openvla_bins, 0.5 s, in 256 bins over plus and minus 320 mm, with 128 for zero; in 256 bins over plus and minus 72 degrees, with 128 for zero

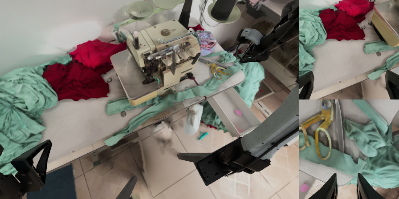R 414 -182 570, -17 23 96, 55 -79 28, 28. L -260 100 261, -6 -45 89, 100 -9 2, 98. Camera 548, -1 -38 -93

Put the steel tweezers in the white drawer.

128 128 128 128 128 129 70 128 128 128 128 128 128 254
